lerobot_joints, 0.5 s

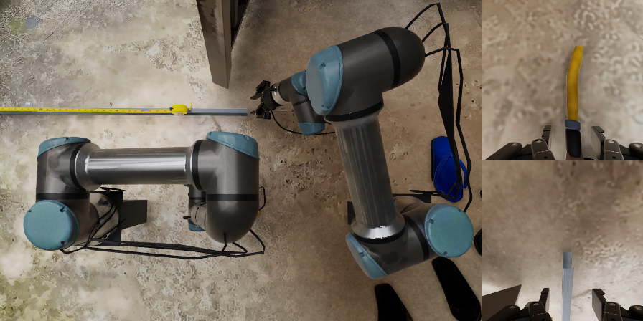R joints 111 -25 115 -190 -62 -67, 410 -23 130, 0 49 -87, -100 -1 -1, 53. L joints 0 -11 119 -208 -102 -130, 84 13 20, -20 -17 -97, -64 77 0, 48. Camera 82 4 1352, 10 2 -100, 1 -100 -1
{"right_j1.pos": 110.6, "right_j2.pos": -25.5, "right_j3.pos": 114.7, "right_j4.pos": -190.5, "right_j5.pos": -62.5, "right_j6.pos": -67.3, "right_grip.pos": 60, "left_j1.pos": 0.3, "left_j2.pos": -11.1, "left_j3.pos": 119.3, "left_j4.pos": -208.3, "left_j5.pos": -101.6, "left_j6.pos": -129.9, "left_grip.pos": 55}

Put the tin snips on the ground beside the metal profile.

{"right_j1.pos": 110.6, "right_j2.pos": -25.5, "right_j3.pos": 114.7, "right_j4.pos": -190.5, "right_j5.pos": -62.5, "right_j6.pos": -67.3, "right_grip.pos": 60, "left_j1.pos": 0.2, "left_j2.pos": -10.8, "left_j3.pos": 119.2, "left_j4.pos": -208.4, "left_j5.pos": -101.5, "left_j6.pos": -130.1, "left_grip.pos": 9}
